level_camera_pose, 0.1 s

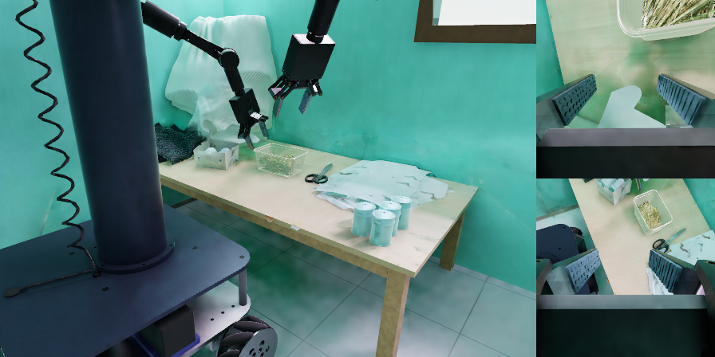R 55 182 952, -22 86 45, 89 -1 45, 70. L -33 384 1368, 32 93 20, -58 35 -74, 82. Camera 452, 0 36 93, 100 0 0
R514546488478586545589499545070 L492596592532593520442535426082

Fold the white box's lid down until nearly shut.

R514545488478586545589499545072 L491597593532593520450534420084
